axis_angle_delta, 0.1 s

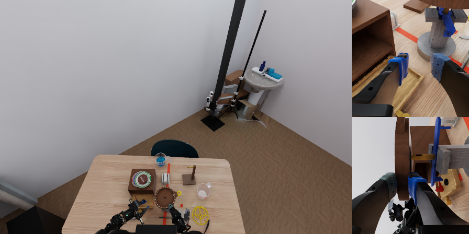R 218 -38 156, 85 52 -8, -7 -5 -100, 16. L 240 121 103, 60 -74 -30, -77 -63 1, 29. Camera -54 -70 1204, 71 1 -71, 2 -100 1

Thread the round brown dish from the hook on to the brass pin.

right position: 0.2 -0.2 0.2; rotation: 0.44 -0.50 -0.75 1.1; gripper: 0.0
left position: 0.0 0.0 0.0; gripper: 3.0
